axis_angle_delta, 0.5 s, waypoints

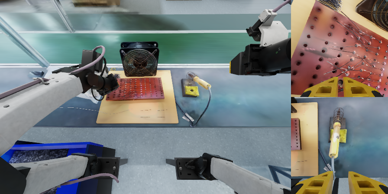R 281 -278 314, 51 -1 -86, -2 -100 0, 17. L 358 169 111, 48 -18 -86, 35 -86 37, 5. Camera 45 4 550, 50 1 -87, 1 -100 -1

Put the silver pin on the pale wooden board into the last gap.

right position: 0.0 0.0 0.0; gripper: 1.8
left position: 4.8 -13.6 0.6; rotation: 0.34 -0.63 -0.70 51.8; gripper: 0.0
